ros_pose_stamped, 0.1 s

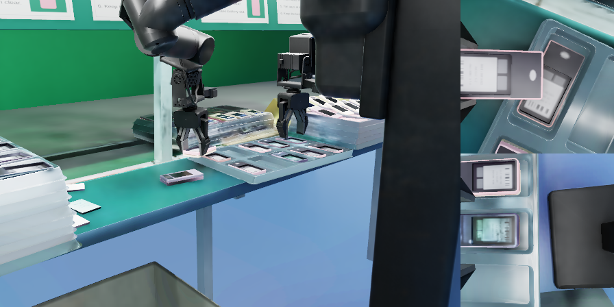R 203 -60 93, 0 0 -100, 8 100 0, 65. L 354 193 58, 2 -10 -99, -94 -34 1, 53. Camera -628 980 384, 70 -66 -26, -69 -73 0
right_pose: {position: {x: 0.2031, y: -0.0596, z: 0.0932}, orientation: {x: 0.038, y: 0.999, z: 0.000, w: 0.000}}
right_gripper: {position: 0.0649}
left_pose: {position: {x: 0.3544, y: 0.1928, z: 0.0582}, orientation: {x: 0.817, y: -0.574, z: 0.039, w: 0.035}}
left_gripper: {position: 0.0525}

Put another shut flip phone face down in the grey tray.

right_pose: {position: {x: 0.2038, y: -0.0612, z: 0.0928}, orientation: {x: 0.039, y: 0.999, z: -0.001, w: 0.001}}
right_gripper: {position: 0.0658}
left_pose: {position: {x: 0.3549, y: 0.1632, z: 0.0580}, orientation: {x: 0.848, y: -0.527, z: 0.041, w: 0.031}}
left_gripper: {position: 0.0378}
